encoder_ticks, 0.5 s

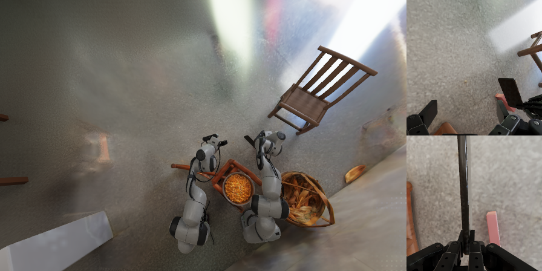R joints 10 31 -24 -92 24 111 -69, 646 -309 180, -9 20 -98, 72 -66 -20, 10. L joints 2 4 -17 -113 -27 143 -12, 655 34 358, 38 -40 -84, 15 -86 48, 88. Camera 445 82 1601, 21 8 -97, 2 -100 -8
2167,2402,1773,1001,2321,3310,1259,10,2074,2099,1850,761,1745,3676,1915,88

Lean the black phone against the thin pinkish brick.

2226,2361,1668,818,2117,3635,1233,0,2070,2098,1853,760,1745,3679,1914,88
